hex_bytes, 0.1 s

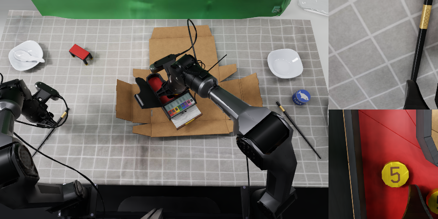R 21 776 349, -10 98 16, 87 0 49, 33. L -413 795 241, -5 100 -8, 86 0 -51, 21. Camera 856, -2 94 34, 100 2 0

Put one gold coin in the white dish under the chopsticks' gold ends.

8058068017FF7FD815E8E800800800800800800C97
